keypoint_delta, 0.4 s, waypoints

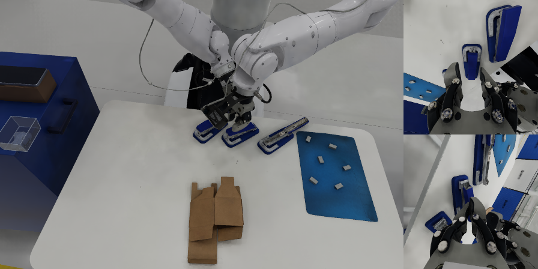R 162 660 577, 46 63 -63, 37 -78 -51, 0. L 122 635 510, -8 100 -5, -52 0 86, 37. Camera 729, 2 81 59, 100 -3 0

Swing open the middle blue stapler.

R502507501500500501500500501 L497511498498499504502499496
